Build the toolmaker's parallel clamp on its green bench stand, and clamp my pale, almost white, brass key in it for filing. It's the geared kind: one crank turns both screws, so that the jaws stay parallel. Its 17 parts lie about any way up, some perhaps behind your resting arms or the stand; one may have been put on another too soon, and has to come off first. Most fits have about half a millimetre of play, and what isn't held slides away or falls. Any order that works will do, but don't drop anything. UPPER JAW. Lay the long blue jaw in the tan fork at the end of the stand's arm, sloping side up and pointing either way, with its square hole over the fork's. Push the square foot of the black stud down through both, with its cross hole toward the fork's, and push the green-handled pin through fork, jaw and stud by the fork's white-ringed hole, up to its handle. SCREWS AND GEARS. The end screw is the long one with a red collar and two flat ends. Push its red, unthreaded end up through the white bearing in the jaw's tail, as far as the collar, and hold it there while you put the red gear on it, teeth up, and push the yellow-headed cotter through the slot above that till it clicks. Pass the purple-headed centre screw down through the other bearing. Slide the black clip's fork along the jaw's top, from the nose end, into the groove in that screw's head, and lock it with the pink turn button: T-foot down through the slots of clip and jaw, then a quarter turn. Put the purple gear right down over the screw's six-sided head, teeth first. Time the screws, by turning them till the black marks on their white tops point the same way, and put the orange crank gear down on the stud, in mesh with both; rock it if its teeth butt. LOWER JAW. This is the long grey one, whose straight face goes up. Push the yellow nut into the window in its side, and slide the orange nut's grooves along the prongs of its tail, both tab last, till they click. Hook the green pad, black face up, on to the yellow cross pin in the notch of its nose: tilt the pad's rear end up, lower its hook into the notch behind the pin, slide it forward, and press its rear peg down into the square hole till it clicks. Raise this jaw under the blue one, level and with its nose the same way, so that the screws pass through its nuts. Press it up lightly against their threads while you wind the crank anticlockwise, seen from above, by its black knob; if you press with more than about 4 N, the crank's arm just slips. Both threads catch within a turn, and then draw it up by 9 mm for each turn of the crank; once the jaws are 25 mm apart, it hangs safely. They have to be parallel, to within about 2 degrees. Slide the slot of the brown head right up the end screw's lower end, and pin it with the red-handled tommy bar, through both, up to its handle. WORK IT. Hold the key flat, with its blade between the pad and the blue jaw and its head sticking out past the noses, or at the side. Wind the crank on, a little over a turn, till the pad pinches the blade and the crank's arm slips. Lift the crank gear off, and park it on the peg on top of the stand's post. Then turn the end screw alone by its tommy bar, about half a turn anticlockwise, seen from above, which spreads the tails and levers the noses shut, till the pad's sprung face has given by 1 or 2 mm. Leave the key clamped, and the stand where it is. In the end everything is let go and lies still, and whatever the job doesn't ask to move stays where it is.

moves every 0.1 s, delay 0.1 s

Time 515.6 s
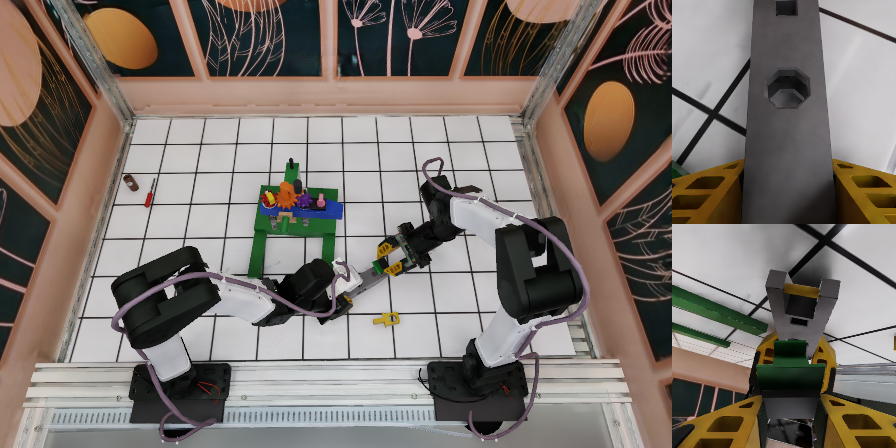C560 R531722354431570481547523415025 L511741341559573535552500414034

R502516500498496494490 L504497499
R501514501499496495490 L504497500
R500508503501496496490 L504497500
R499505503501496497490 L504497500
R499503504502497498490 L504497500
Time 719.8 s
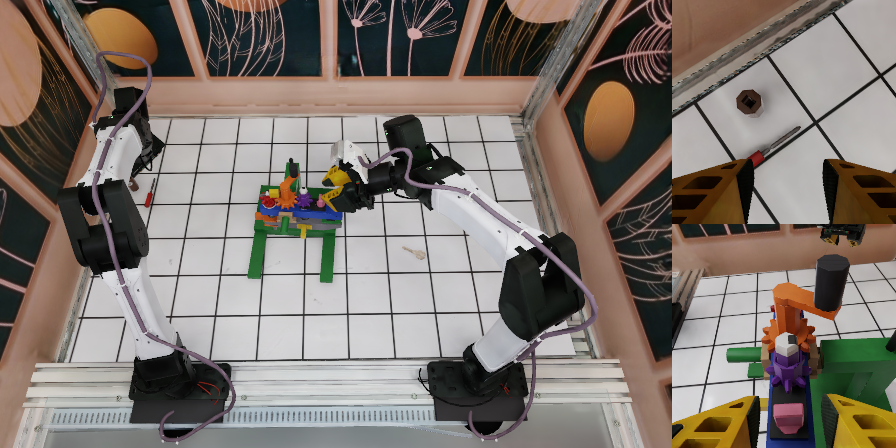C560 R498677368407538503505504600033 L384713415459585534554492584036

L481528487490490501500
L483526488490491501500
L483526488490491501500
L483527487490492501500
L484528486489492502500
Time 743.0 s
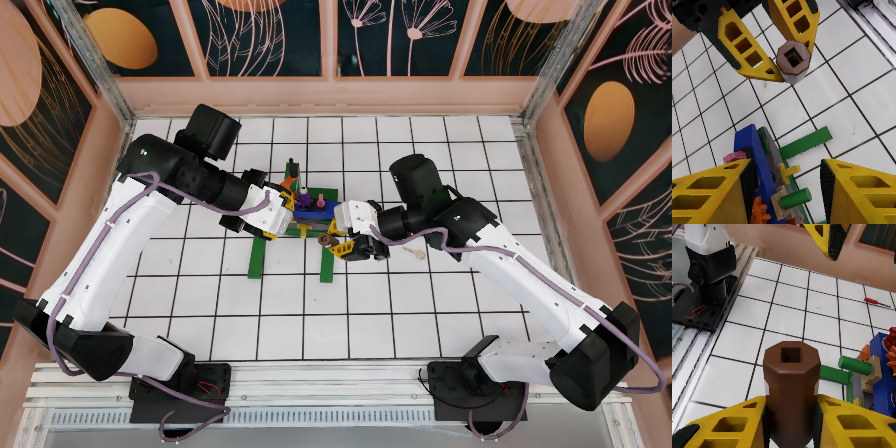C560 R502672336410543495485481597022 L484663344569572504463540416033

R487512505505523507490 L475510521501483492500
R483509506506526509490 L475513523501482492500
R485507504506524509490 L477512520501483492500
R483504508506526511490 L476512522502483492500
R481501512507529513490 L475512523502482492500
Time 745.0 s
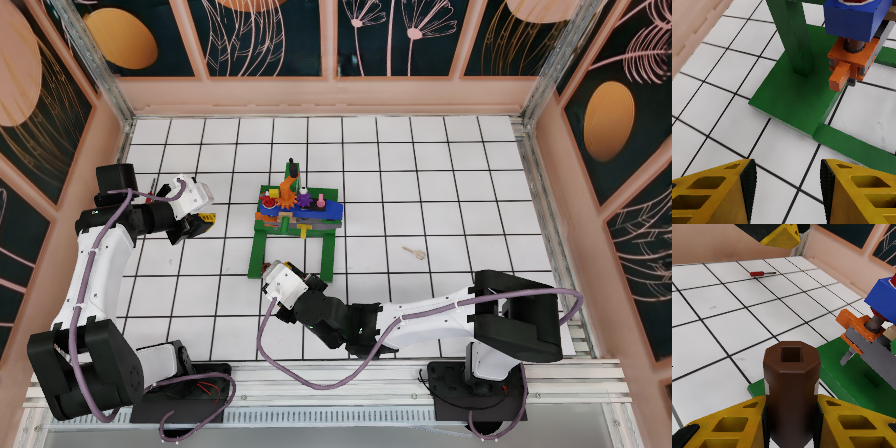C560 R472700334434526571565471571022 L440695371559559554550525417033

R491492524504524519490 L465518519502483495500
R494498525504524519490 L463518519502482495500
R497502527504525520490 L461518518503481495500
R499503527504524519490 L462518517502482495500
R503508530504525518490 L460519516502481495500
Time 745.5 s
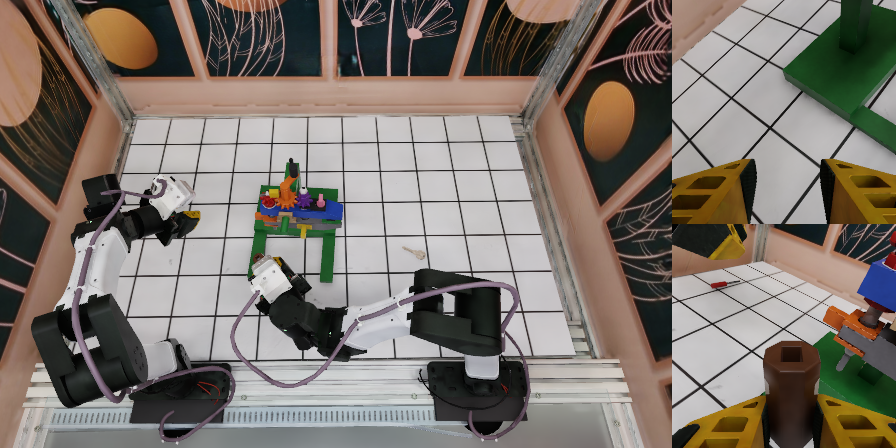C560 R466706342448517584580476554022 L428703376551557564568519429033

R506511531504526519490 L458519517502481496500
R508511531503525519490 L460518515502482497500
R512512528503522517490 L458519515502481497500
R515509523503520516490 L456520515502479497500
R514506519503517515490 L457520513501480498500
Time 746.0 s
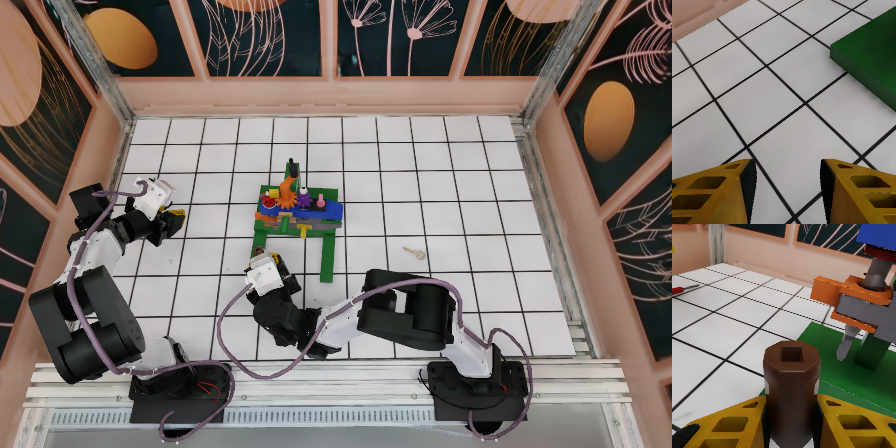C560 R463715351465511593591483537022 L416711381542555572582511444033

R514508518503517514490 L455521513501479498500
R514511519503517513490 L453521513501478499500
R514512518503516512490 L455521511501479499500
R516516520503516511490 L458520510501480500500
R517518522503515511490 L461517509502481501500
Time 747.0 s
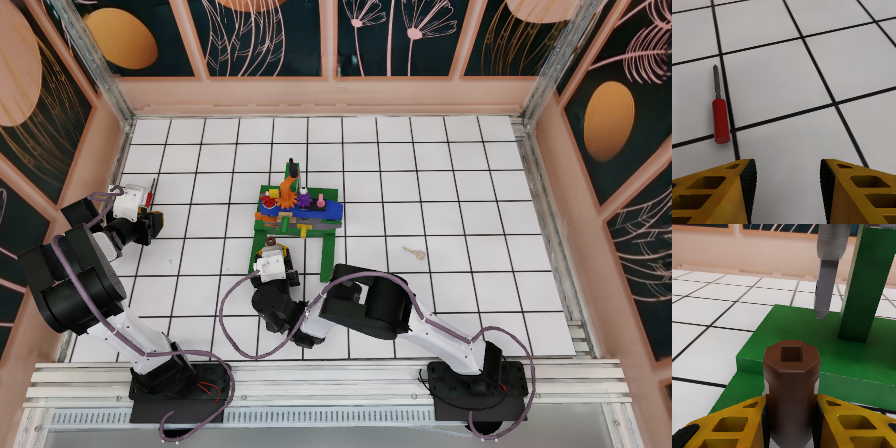C560 R466729364484505599598493516022 L395727389521557579597499476033

R512499502502508508490 L470509506502486503500
R512500502502508507490 L474505504502488503500
R512500502502507506490 L475502504503489504500
R510501502502506505490 L475500504503490504500
R508502501501504503490 L475502504503490504500
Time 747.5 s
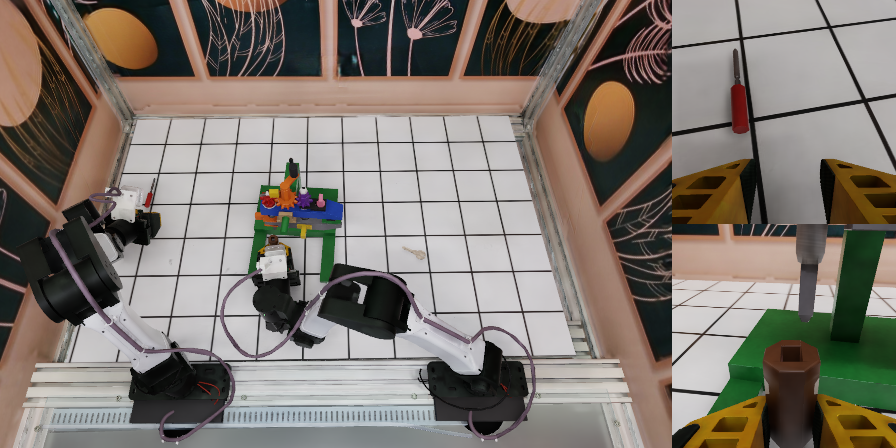C560 R467728365488503599599498513022 L391731390515558580599497483033

R505502501501503502490 L474502504503489503500
R503500501 L474501505503489504500
L474500505503490504500
L476497505504491504500
L477495505504492505500
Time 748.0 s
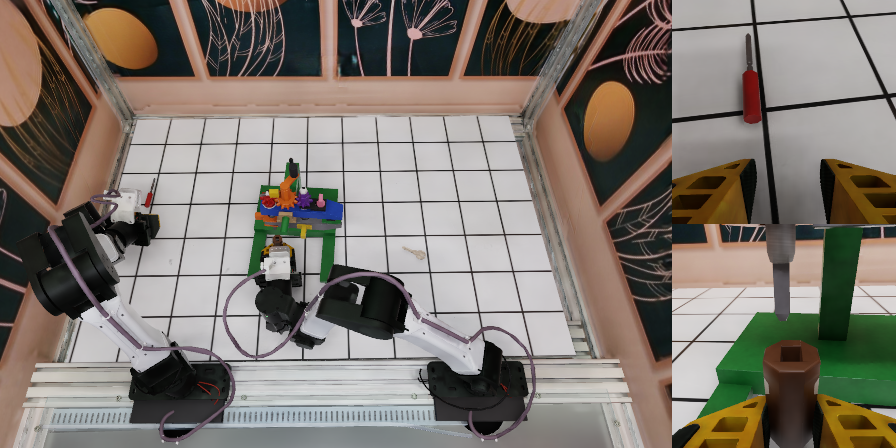C560 R469728365491501600600501509022 L389735390512559580599495488033

L478492505504493505500
L479492505504493506500
L480492504504493505500
L480492504504493505500
L483493504504495505500
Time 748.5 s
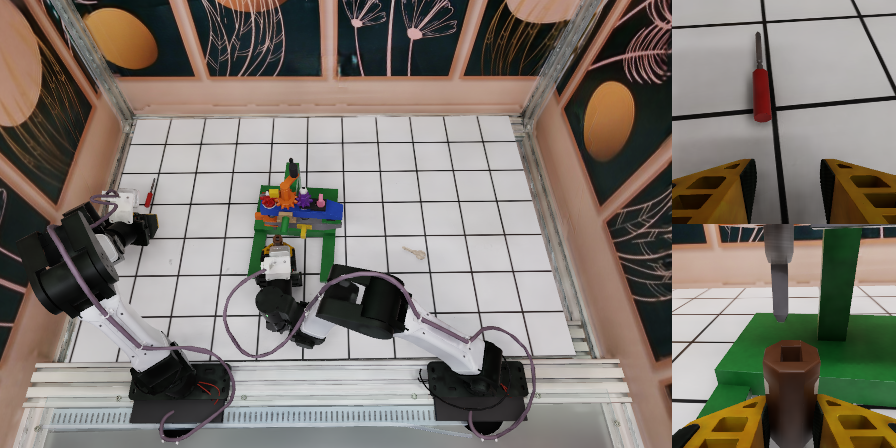C560 R469728365491501600600501509022 L387735391509559580600496492033

L489495503503497504500
L494497503502499502500
L498498502
hold
hold
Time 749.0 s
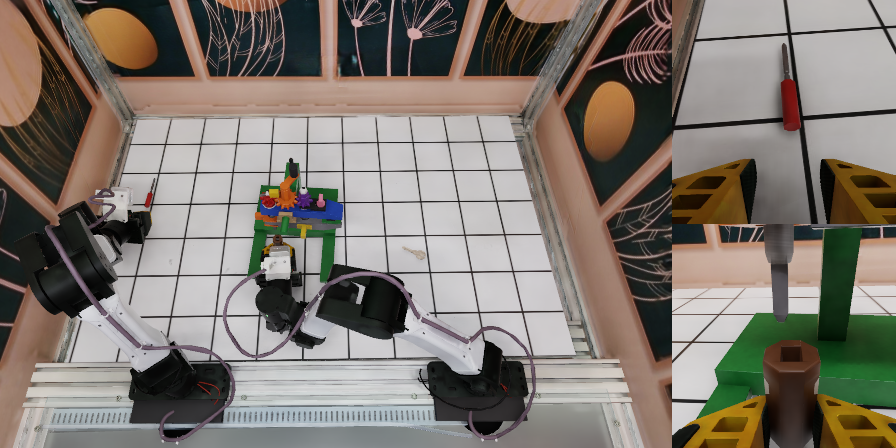C560 R469728365491501600600501509022 L383733392504557582600500495033

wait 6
R498500504
R498500507
R498499508
R497499509
R495499508
R494499508
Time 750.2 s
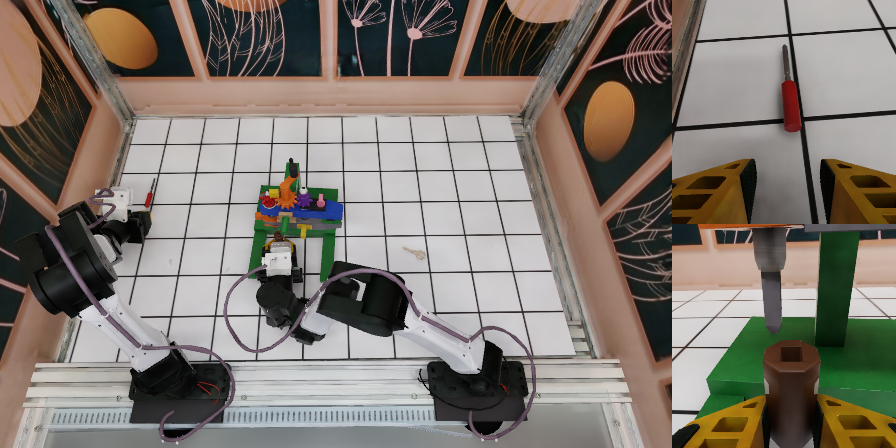C560 R469728368493501600600501507022 L383733392504556582600500495033

R495500507500500498490
R495501506
R496501504
R497501502
R497501501
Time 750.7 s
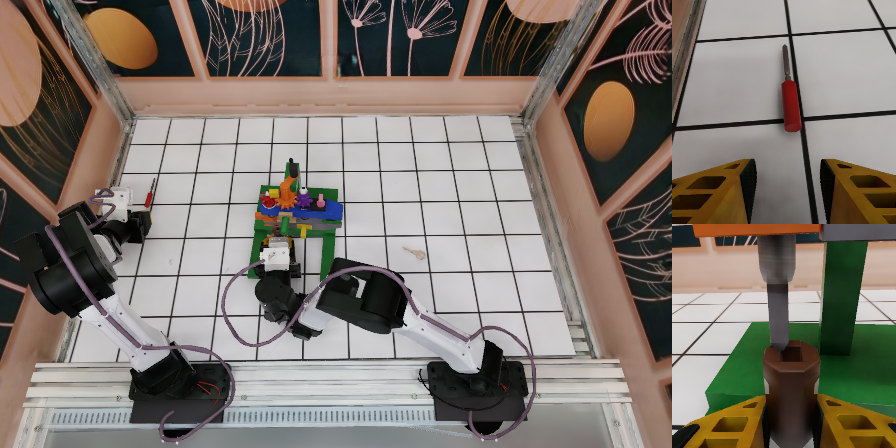C560 R468728370493501600600501507022 L383733392504556582600500495033

R497501500
R497501500
R498501500
hold
hold
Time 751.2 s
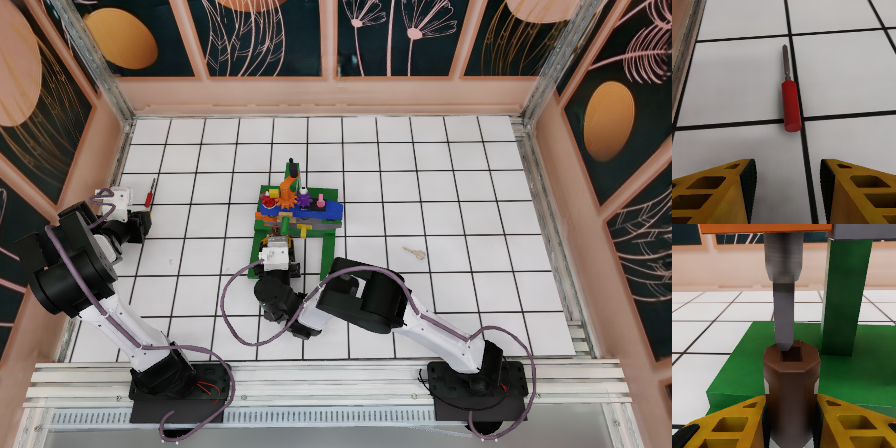C560 R468728371493501600600500507022 L383733392504556582600500495033

hold
hold
R498499499500501501490
R497498498500503502490
R498498498500503502490
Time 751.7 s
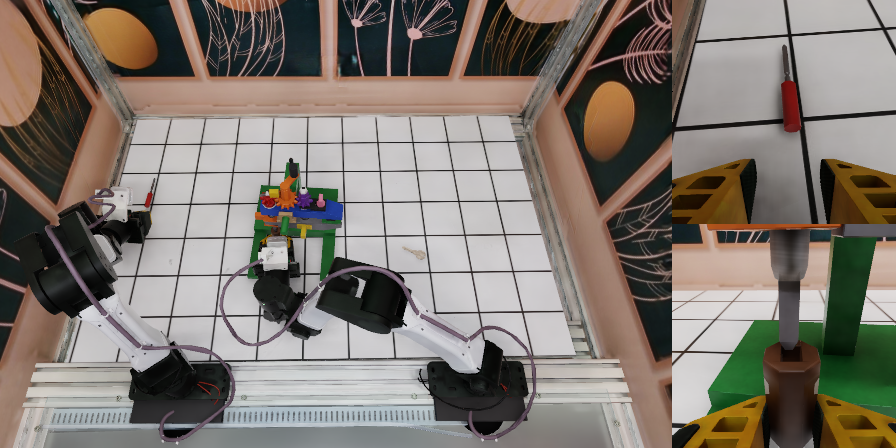C560 R467728371493501600600500507022 L383733392504556583600500495033

R500499498
R503500498500503501490
R504499498500503502490
R504500498501503502490
R504500497501503502490
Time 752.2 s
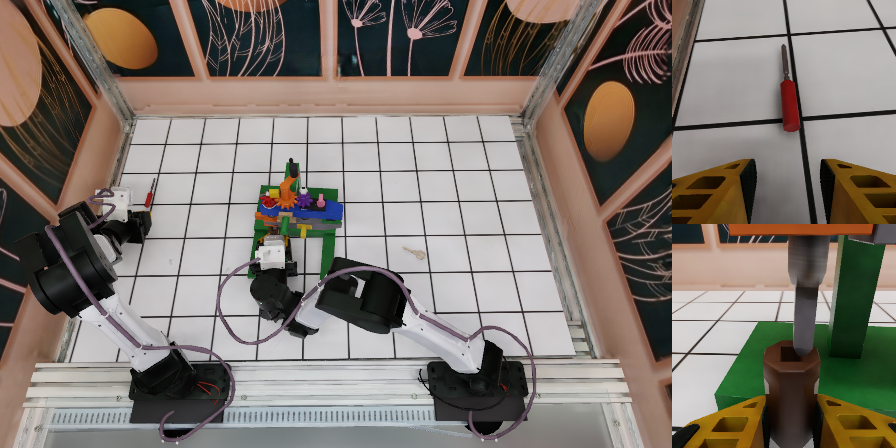C560 R466728371493501600600499507022 L383733392504556582600500495033

R504499498501502502490
R502497498501502502490
R501495498501501503490
R500495498
R499496498
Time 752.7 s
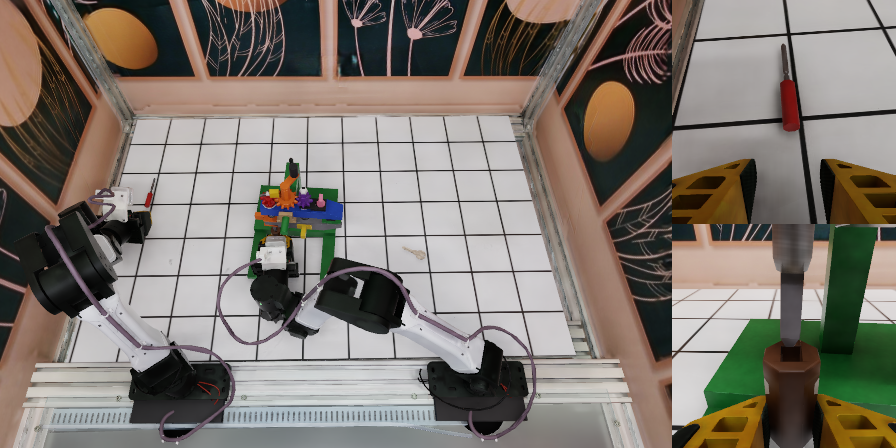C560 R467728371495501600600499505022 L383733392505557582600499495033

R499497498
R499498499
hold
hold
hold
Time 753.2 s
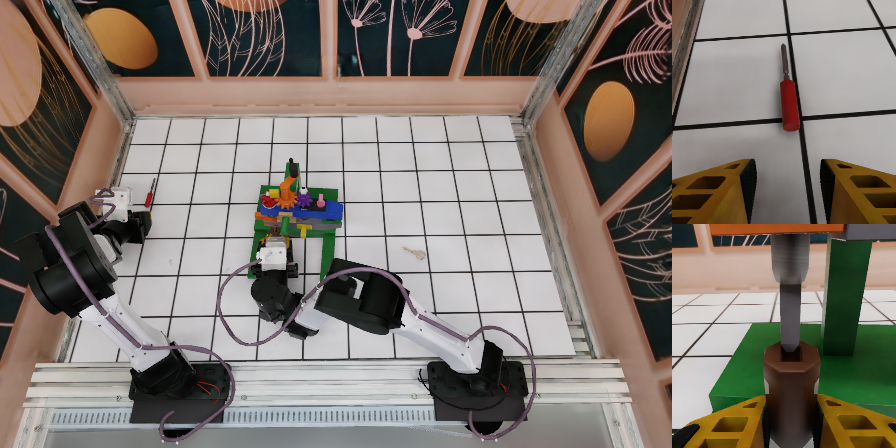C560 R467727371495500600600501505022 L383733392505557582600499495033

hold
R501499501
R502497503
R501496503
R501495503500499500490
R501493503
R501492503500498501490
R501492503
R501492503
R501492503
R501492503
R500491502
R499490502
R499492502
R499494502
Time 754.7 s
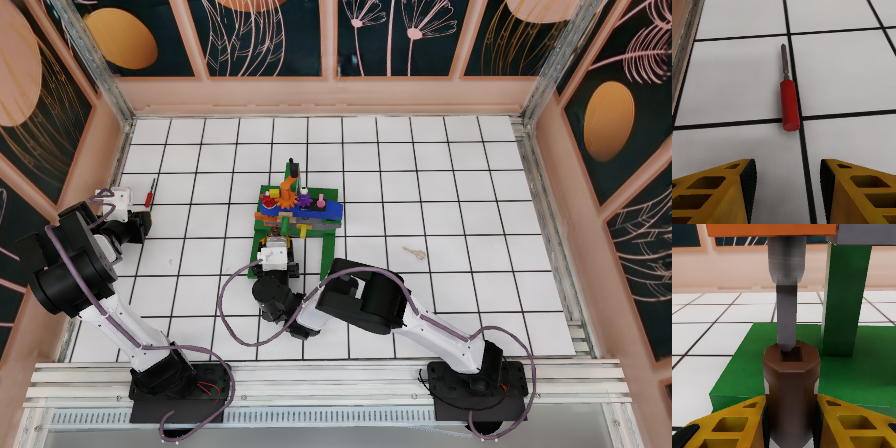C560 R467727370494501600600500506022 L383733392505557582600499495033

R500495502
R500495502
R500495501
R500495501
R500495501
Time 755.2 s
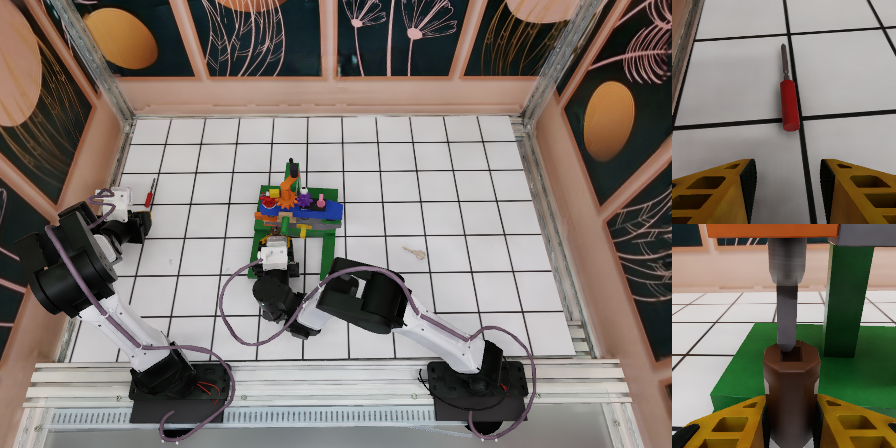C560 R467727371493501600600500507022 L383733392505557582600499495033

R500495501
R500496501
R500495501
R500496501
R499496501
R499496501
R500496501
R499496501
R498498502501499502490
R497500503502497503490
R497500502502497503490
R498500501502498503490
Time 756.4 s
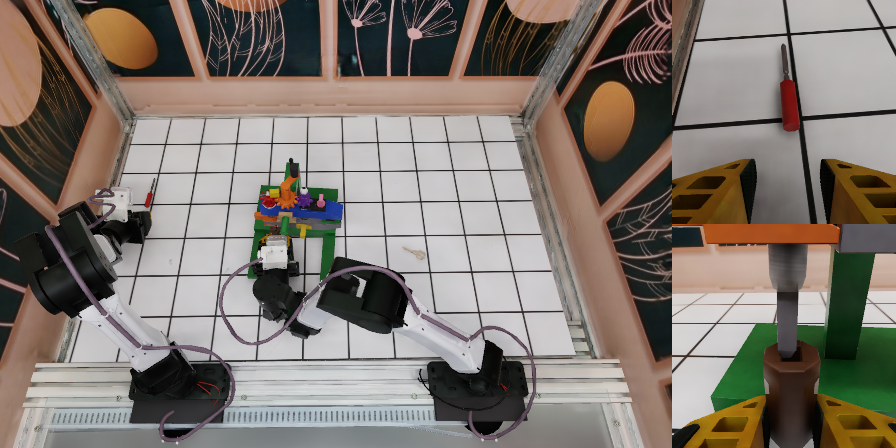C560 R467726371492500600600503508022 L383733392505557582600499495033

R498509499
R499513498500499496490
R500513498500499496490
R500514498500500496490
R500514498499500496490
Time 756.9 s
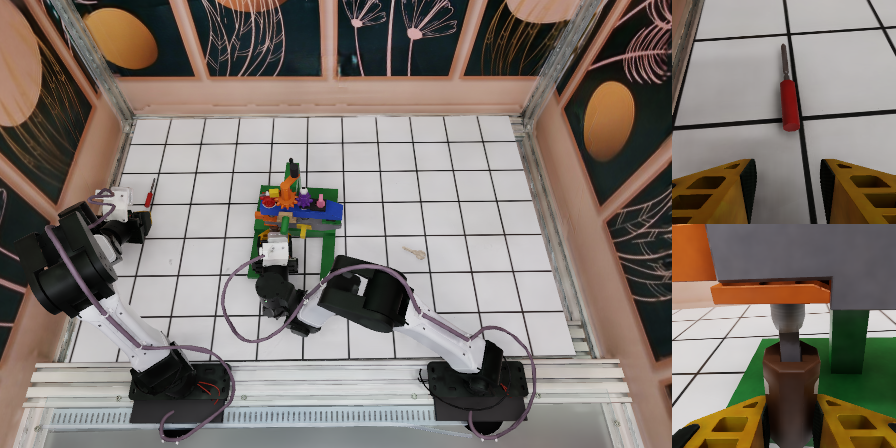C560 R467723372491498600599507509022 L383733392505557582600499495033

R500514498499500496490
R500514498499500496490
R500514498499500496490
R500514499499500496490
R500514498499500496490
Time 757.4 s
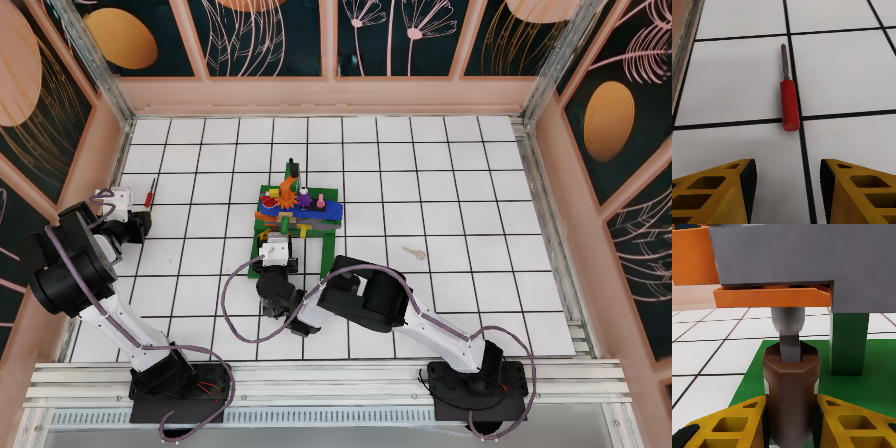C560 R467723372491497600599507509022 L383733392505557582600499495033

R501513499498500496490
R501513499498500495490
R502512499498500495490
R501512499498500495490
R501508500498500497490
R501503500499500498490
R499499499499500499490
R497494497500500501490
R498492498
R498489498
R499486498
R499484498
R499484498
R499484498
R499487498499500499490
R500490498
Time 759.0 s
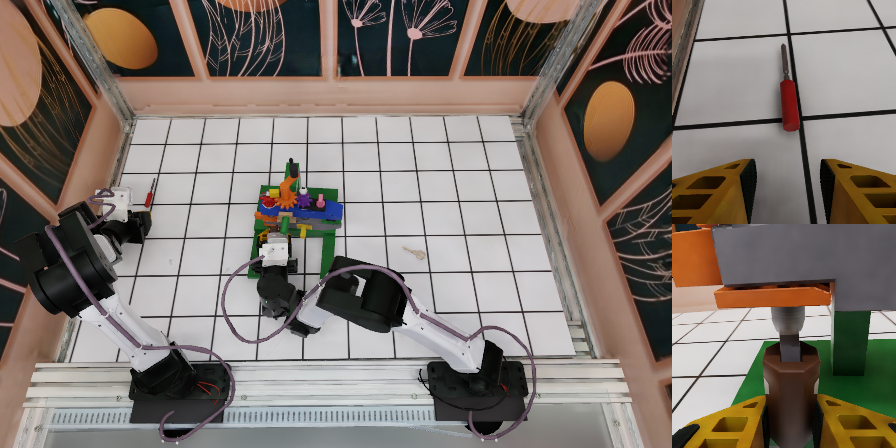C560 R466723372491497600599507509022 L383733392505557582600499495033

R500490498499500499490
R500486498
R500485498
R499483498501499503490
R499482498501499504490
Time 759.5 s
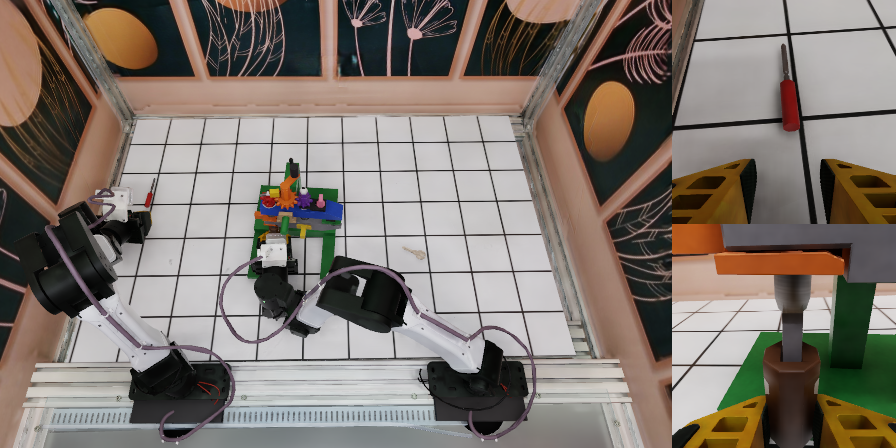C560 R466725372491499600600503509022 L383733392505557582600499495033

R499482498501499504490
R499483498501499504490
R499485498501499504490
R499491498501499503490
R499497499
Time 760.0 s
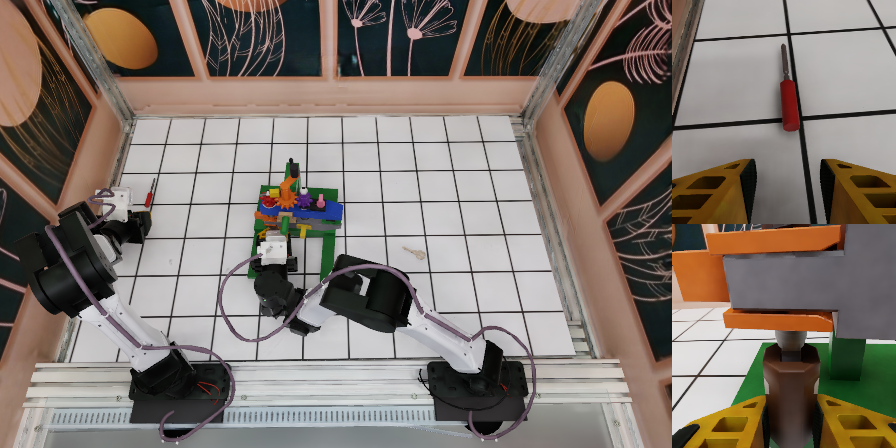C560 R466721371491498600599505509022 L383733392505557582600499495033

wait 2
R499497499501500502490
R499493499501500503490
R498489500501500504490
R498485500501500506490
R498485500501500505490
R498486500501500505490
R498486501501500504490
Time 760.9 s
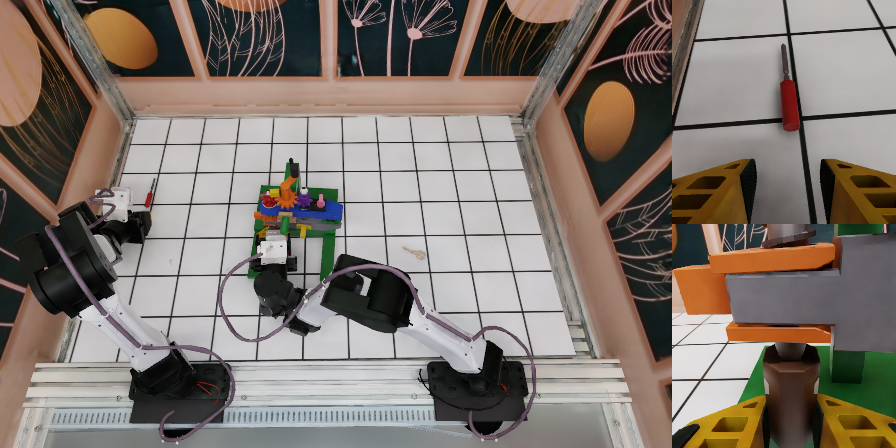C560 R466720371491498600599506509022 L383733392505557582600499495033

R498486501502500504490
R499489500501500503490
R499492500501500502490
R499495500500500500490
R500498500500499499490
R500501500500499498490
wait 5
R502501501500500497490 L502504506500498500509
R505500503500500495490 L505507513500496500509
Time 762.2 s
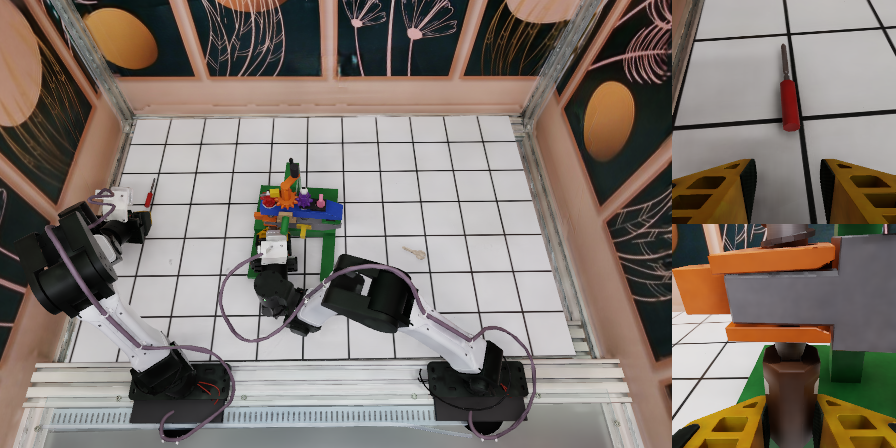C560 R466720371491498600599505509022 L383734392505557582600499495035

R505500503500500496490 L506510519500494500505
R504500503 L504509524501493501500
R503500503 L500501520503494502500
R503500503 L495498519504494503500
R502500503 L493498518504495503500
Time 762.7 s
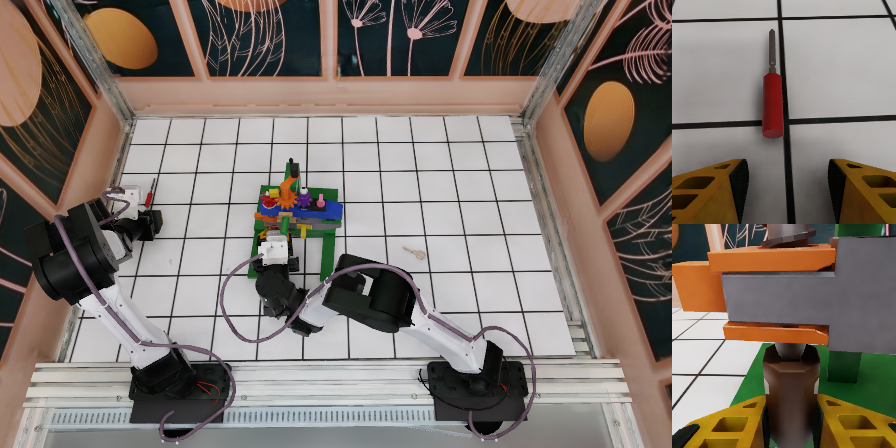C560 R467720371490499599599503510022 L386739396503559580600497498041

R502500503 L495500519503497503500
R502500503 L498500516503498503500
R502499502 L499499514503498503500
R501500502 L499500514503498503500
L499501514502498502500
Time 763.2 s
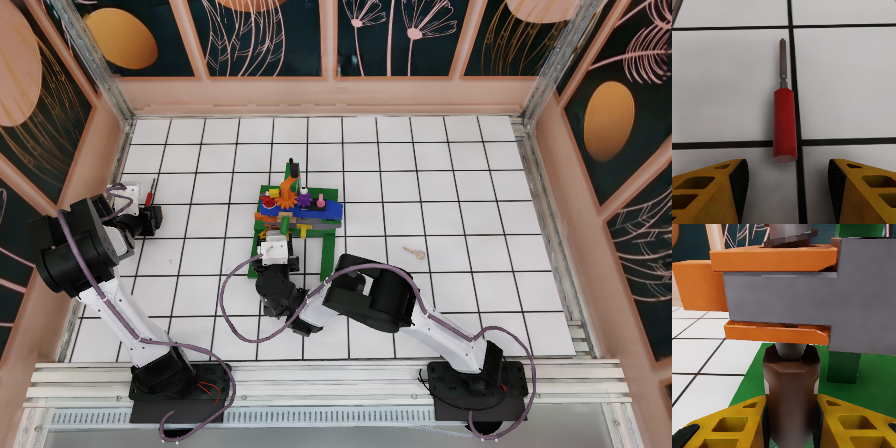C560 R467720371490499599599502510022 L385740400501558581600498500041

L500502513502498502500
L500503510501498501500
L501503508
L501503506
L502503504
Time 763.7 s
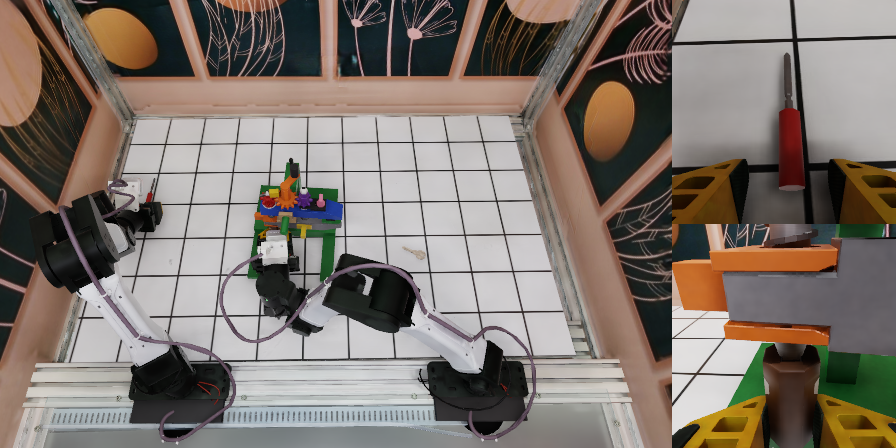C560 R467720371490499599599502510022 L384740403501557582600499500041

L502503503
L502503503
L502503503
L501503501
L501503500
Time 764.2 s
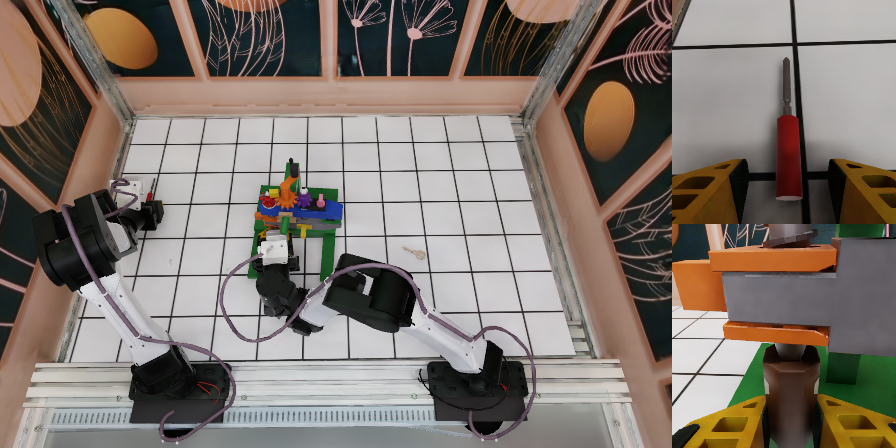C560 R467720371490499599599502510022 L384740404500556583600500501041

L500503499
L500503498
L501503498
L501503498
L500503498
L501503498
L501503498
L501503498
L501503498
L501503498
L500502498
L501503498
L500503499
L500502499
L500502499
L501502499499500500460
L501502499499500500460
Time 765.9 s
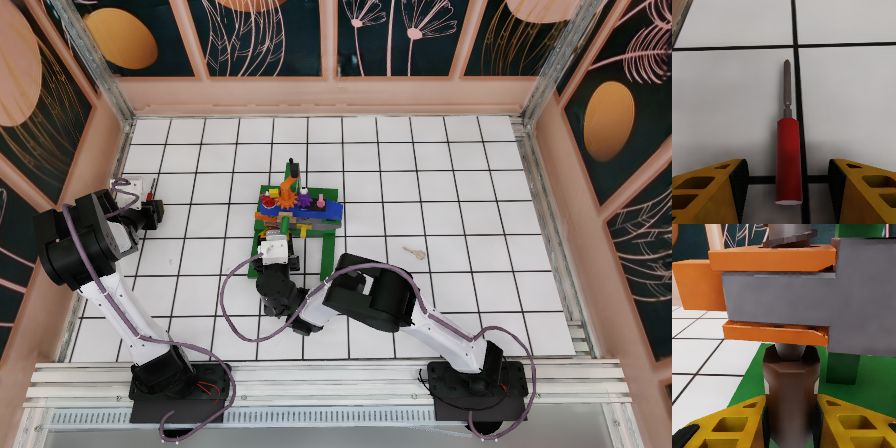C560 R467720371490499599599502510022 L384740404499556583600500501030

L501502498499500500482
L501502498499500500490
L501502498499500500490
L501502498499500500490
L501502498
L501502498
L501502498
L501502498
L501502498
L501502498
L501502498
L501502499
L501502498
L501502498
L501502499
L501481497
L502459495498501499490
L511453488496508498490
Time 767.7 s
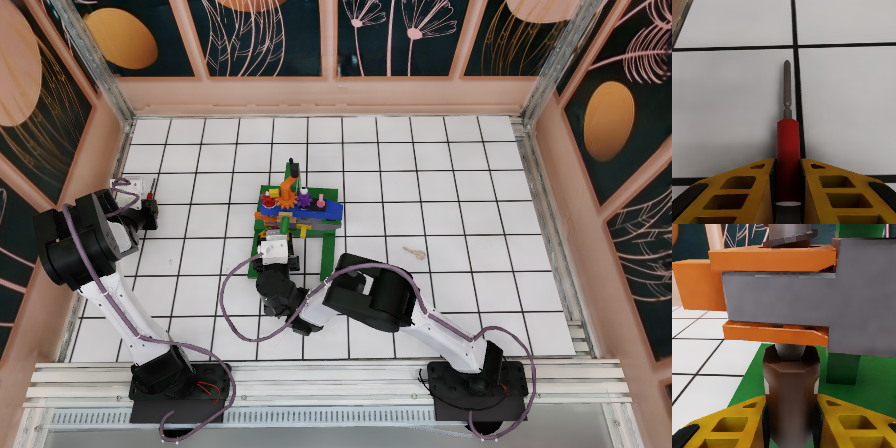C560 R467720371490499599599502510022 L384740403499557582600499502011

L519452486496515499490
L525455489499522499490
L529458492501526499490
L532457495503528498490
L534455496505529498490
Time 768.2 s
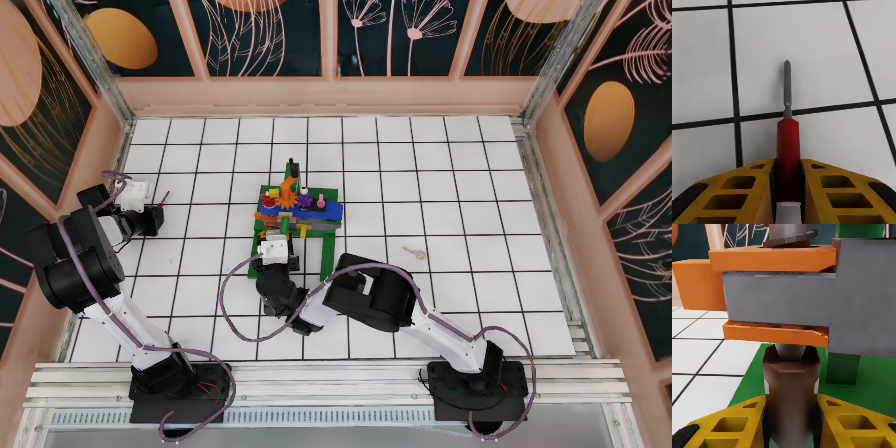C560 R467720371490499599599501510022 L395736393516571568599491486011

L535454497506529497490
L535454497507529497490
L537455498508529496490
L539455497509530495490
L539455497509529493490
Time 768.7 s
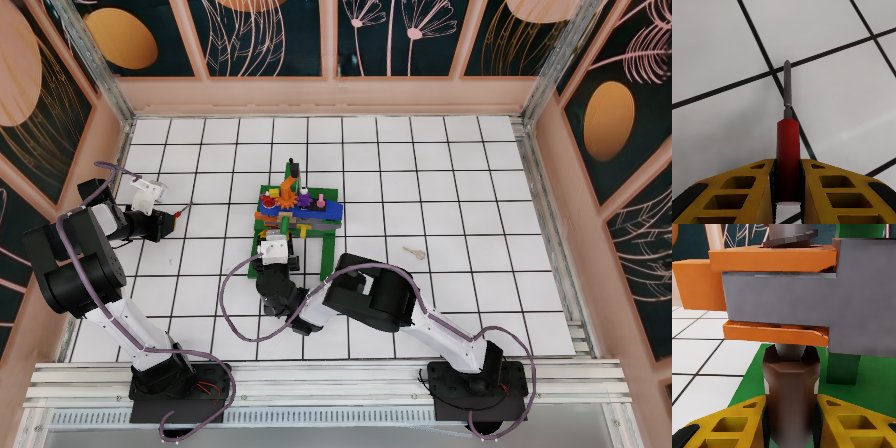C560 R467720371490499599599501510022 L407733386540575553589481459011

L538456497509529492490
L537459496509528491490
L538463494508528490490
L538468492506527488490
L537469492505527487490
